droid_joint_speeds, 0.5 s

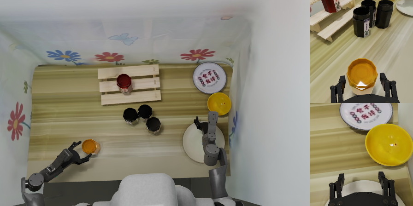R joints -26 12 -3 -115 22 40 -18, 392 -261 69, 74 -6 -67, -8 -100 0, 72. L joints 52 39 -30 -104 -25 -6 -58, 256 325 116, 56 -66 -50, -76 -65 1, 72. Camera 129 -7 1502, 24 0 -97, -3 -100 0

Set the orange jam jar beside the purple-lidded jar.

[0.00, 0.00, 0.00, 0.00, 0.00, 0.00, 0.00, 0.00, -0.10, 0.01, 0.14, 0.00, 0.07, 0.05, 0.10, 0.39]
